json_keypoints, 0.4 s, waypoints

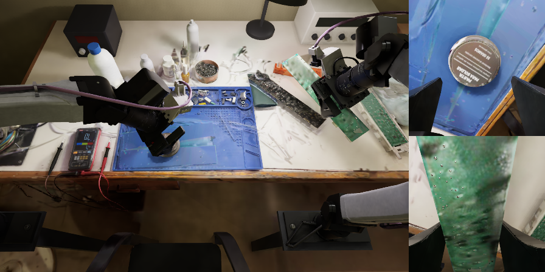R 295 -470 122, 35 5 -94, 51 -85 15, 59. L 231 8 64, 24 -42 -87, -86 -51 1, 86. Camera -77 -108 628, 49 -1 -87, 0 -100 1
{"right": {"points": [253.7, -475.3, 234.2, 275.0, -436.4, 115.9, 315.6, -503.3, 127.7]}, "left": {"points": [201.9, 58.6, 169.0, 185.3, -19.5, 64.8, 276.5, 35.2, 63.5]}}

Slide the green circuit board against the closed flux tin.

{"right": {"points": [233.6, -422.2, 220.5, 272.7, -401.3, 104.5, 307.4, -450.5, 124.8]}, "left": {"points": [208.2, 86.1, 195.3, 193.1, -2.1, 99.1, 286.2, 50.6, 95.7]}}
